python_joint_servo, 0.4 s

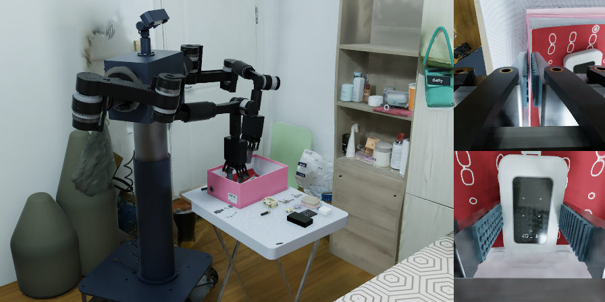R joints -13 112 -41 78 84 2, 351 55 47, 0 1 -100, 89 -47 0, 53. L joints 5 35 -102 85 -83 72, 342 248 93, -7 -14 -99, 88 -47 0, 3. Camera 949 -1673 869, -32 88 -34, 94 34 0
right.servo_j([-0.235, 1.961, -0.720, 1.360, 1.463, 0.039])
right.gripper.move(0.053)
left.servo_j([0.095, 0.609, -1.782, 1.491, -1.453, 1.249])
left.gripper.move(0.003)

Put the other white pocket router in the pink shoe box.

right.servo_j([-0.251, 1.990, -0.672, 1.349, 1.461, 0.021])
right.gripper.move(0.013)
left.gripper.move(0.000)
